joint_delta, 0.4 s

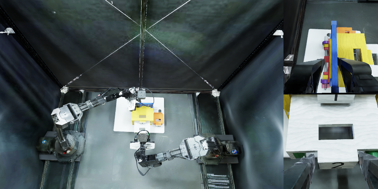R joints 12 32 1 -56 81 126, 74 -16 81, 83 1 -55, 1 -100 0, 45. L joints 37 17 -1 -28 46 50, 262 1 160, 0 -59 -80, -100 -1 1, 26. Camera -177 10 1254, 42 -2 -91, 2 -100 3

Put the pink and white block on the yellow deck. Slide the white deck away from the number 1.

R518476483518531464487 L525419498548575398501
